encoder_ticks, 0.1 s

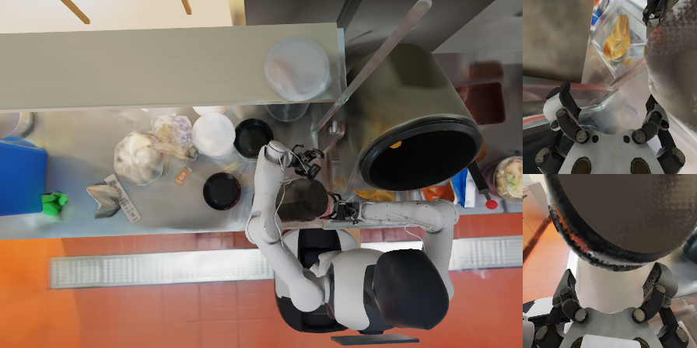R joints -148 92 111 -115 19 9 -62, 307 120 200, 17 97 -16, 98 -17 5, 121. L joints 153 56 -131 -61 75 -34 73, 483 147 262, -16 -82 -55, -76 46 -46, 120. Camera 367 400 1579, 7 0 -100, -3 -100 0
360,3099,3307,743,2259,2153,1347,121,3794,2684,554,1355,2902,1664,2873,120

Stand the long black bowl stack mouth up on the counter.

364,3094,3307,744,2262,2152,1347,121,3795,2689,554,1361,2905,1664,2878,121
